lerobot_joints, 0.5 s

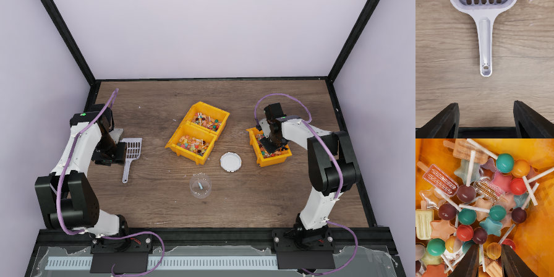R joints 12 103 62 -35 7 -20, 357 -249 37, 25 -8 -96, 49 -85 20, 18. L joints 5 85 67 -73 0 6, 240 332 135, -2 0 -100, 0 -100 0, 45. Camera -167 4 965, 52 1 -86, -1 -100 -1
{"right_j1.pos": 12.3, "right_j2.pos": 103.0, "right_j3.pos": 62.0, "right_j4.pos": -34.7, "right_j5.pos": 7.3, "right_j6.pos": -20.0, "right_grip.pos": 20, "left_j1.pos": 5.4, "left_j2.pos": 85.1, "left_j3.pos": 67.1, "left_j4.pos": -73.0, "left_j5.pos": -0.4, "left_j6.pos": 6.2, "left_grip.pos": 52}

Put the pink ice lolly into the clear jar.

{"right_j1.pos": 11.3, "right_j2.pos": 100.7, "right_j3.pos": 66.7, "right_j4.pos": -40.5, "right_j5.pos": 3.0, "right_j6.pos": -27.1, "right_grip.pos": 22, "left_j1.pos": 5.4, "left_j2.pos": 85.1, "left_j3.pos": 67.1, "left_j4.pos": -73.0, "left_j5.pos": -0.4, "left_j6.pos": 6.2, "left_grip.pos": 52}
